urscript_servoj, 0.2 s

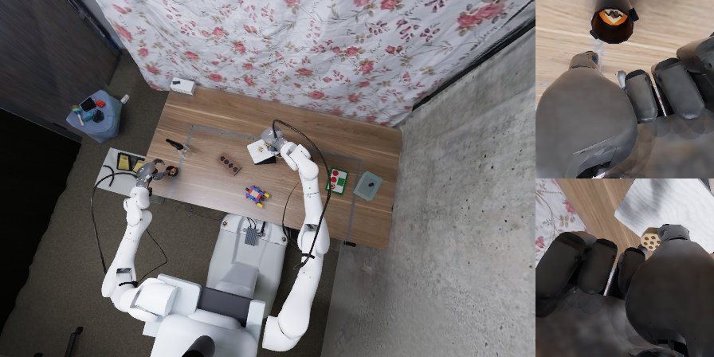R joints 2 -16 -39 -61 -49 32 46, 689 18 229, 5 4 -100, -80 -60 -6, 24, tips -26 -154 233, -25 -186 233, 0 -139 141, 17 -145 132, 34 -150 121. L joints 86 45 -25 -119 27 36 -27, 464 524 114, 26 -23 -94, 59 81 -3, 36, tips -43 146 235, -42 192 234, -8 139 139, 10 147 132, 30 150 125. Camera 310 -83 1305, 19 5 -98, 25 -97 0
servoj([0.0412, -0.2828, -0.6792, -1.0730, -0.8550, 0.5662, 0.8074]) # right
rq_move(192) # right
set_thumb([-0.026, -0.154, 0.233]) # right
set_index([-0.025, -0.186, 0.233]) # right
set_middle([0.000, -0.139, 0.141]) # right
set_ring([0.017, -0.145, 0.132]) # right
set_little([0.034, -0.150, 0.121]) # right
servoj([1.5021, 0.7893, -0.4294, -2.0786, 0.4758, 0.6340, -0.4743]) # left
rq_move(161) # left
set_thumb([-0.043, 0.146, 0.235]) # left
set_index([-0.042, 0.192, 0.234]) # left
set_middle([-0.008, 0.139, 0.139]) # left
set_ring([0.010, 0.147, 0.132]) # left
set_little([0.030, 0.150, 0.125]) # left

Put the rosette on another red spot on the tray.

servoj([-0.0234, -0.3414, -0.6301, -1.2145, -0.8461, 0.4712, 0.8795]) # right
rq_move(255) # right
rq_move(153) # left
set_thumb([-0.042, 0.147, 0.235]) # left
set_index([-0.042, 0.191, 0.234]) # left
